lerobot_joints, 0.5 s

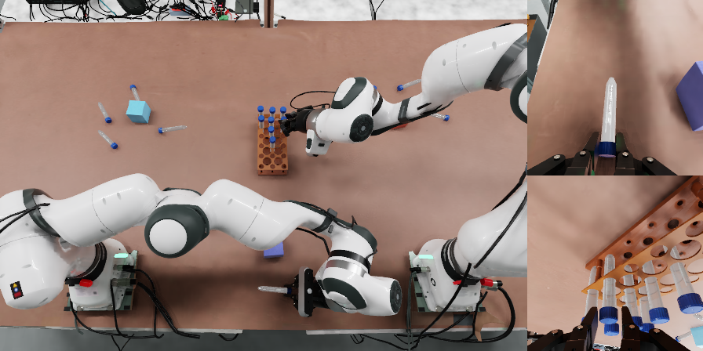R joints -6 37 48 -120 -131 162 -73, 456 -46 109, 48 49 -73, -71 71 1, 29. L joints -69 80 -60 -58 49 74 155, -88 -50 20, 5 62 -78, 100 -7 0, 20. Camera -91 18 1045, 35 1 -94, 0 -100 -1
{"right_j1.pos": -6.1, "right_j2.pos": 37.3, "right_j3.pos": 48.2, "right_j4.pos": -120.2, "right_j5.pos": -131.3, "right_j6.pos": 162.2, "right_j7.pos": -72.7, "right_grip.pos": 32, "left_j1.pos": -68.8, "left_j2.pos": 80.4, "left_j3.pos": -60.1, "left_j4.pos": -57.5, "left_j5.pos": 49.1, "left_j6.pos": 73.8, "left_j7.pos": 154.6, "left_grip.pos": 23}

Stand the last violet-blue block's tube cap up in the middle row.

{"right_j1.pos": -6.3, "right_j2.pos": 24.1, "right_j3.pos": 44.6, "right_j4.pos": -125.3, "right_j5.pos": -100.7, "right_j6.pos": 166.4, "right_j7.pos": -84.3, "right_grip.pos": 47, "left_j1.pos": -66.6, "left_j2.pos": 74.4, "left_j3.pos": -60.3, "left_j4.pos": -62.2, "left_j5.pos": 48.3, "left_j6.pos": 71.7, "left_j7.pos": 143.8, "left_grip.pos": 0}
